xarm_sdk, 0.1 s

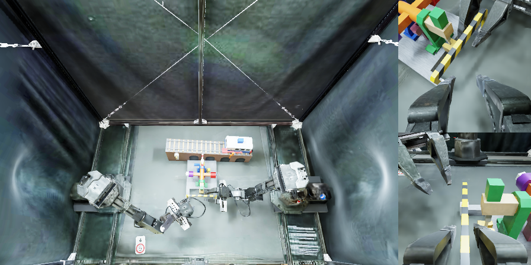R -22 -29 59, 2 95 -31, 100 -2 2, 22. L -67 47 85, 53 -58 -62, -80 -59 -13, 26. Camera -228 7 1228, 44 0 -90, 0 -100 0
right.set_servo_cartesian([-22.0, -29.1, 58.6, 176.5, -71.7, 92.3])
right.set_gripper_position(296)
left.set_servo_cartesian([-66.6, 46.6, 84.5, -168.2, -50.4, -62.8])
left.set_gripper_position(350)

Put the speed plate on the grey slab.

right.set_servo_cartesian([-22.2, -61.0, 78.3, 176.5, -73.3, 92.3])
right.set_gripper_position(307)
left.set_servo_cartesian([-76.6, 65.1, 83.6, -167.2, -48.5, -74.1])
left.set_gripper_position(357)
